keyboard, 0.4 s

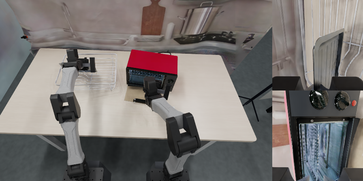R 83 729 590, 19 43 88, -8 90 -43, 29. L -377 736 730, -2 63 77, 2 77 -63, 13. Camera 892, 2 82 57, 100 -3 0

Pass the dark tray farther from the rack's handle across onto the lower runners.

R> z2 L> d1 r1 w1 x1
